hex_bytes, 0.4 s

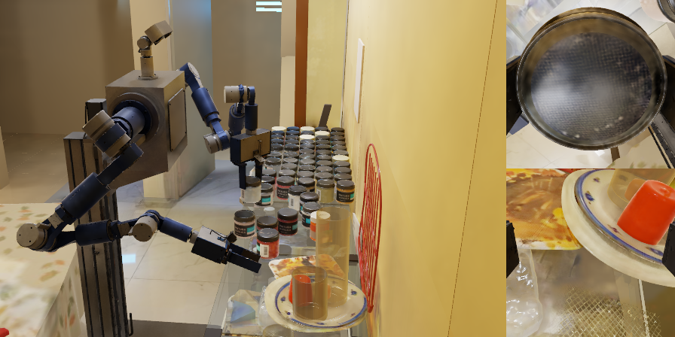R 5 755 1322, 92 38 -10, 1 -27 -96, 86. L -9 690 1754, -1 100 0, -68 -1 -73, 69. Camera 836, 0 34 94, 100 0 0

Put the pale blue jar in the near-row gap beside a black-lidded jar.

8008008008008008000005CC46D7BD7FD80FCFC6E1
